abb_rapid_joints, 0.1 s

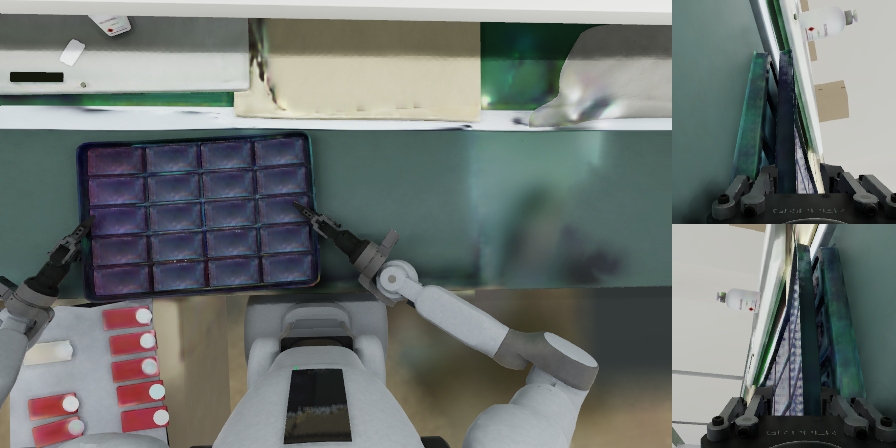R joints -62 48 -36 96 108 8 -20, 360 40 44, 61 78 -15, 1 -21 -98, 36. L joints 94 -26 -3 -49 -117 24 78, 331 516 46, 83 -54 -12, 1 -20 98, 36. Camera 291 0 950, 3 -5 -100, -1 -100 5
T_ROB_R: MoveAbsJ [-61.9,47.8,-35.7,96.4,108.0,7.9,-19.7], vmax, fine, tool0;
T_ROB_R: g_MoveTo 35.7;
T_ROB_L: MoveAbsJ [93.5,-26.4,-3.2,-49.2,-117.1,24.2,78.5], vmax, fine, tool0;
T_ROB_L: g_MoveTo 35.7;

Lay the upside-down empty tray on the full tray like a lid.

T_ROB_R: MoveAbsJ [-61.7,46.6,-35.1,98.8,110.3,7.0,-15.5], vmax, fine, tool0;
T_ROB_R: g_MoveTo 36.1;
T_ROB_L: MoveAbsJ [96.4,-23.4,-3.6,-52.6,-120.4,25.4,74.5], vmax, fine, tool0;
T_ROB_L: g_MoveTo 36.5;
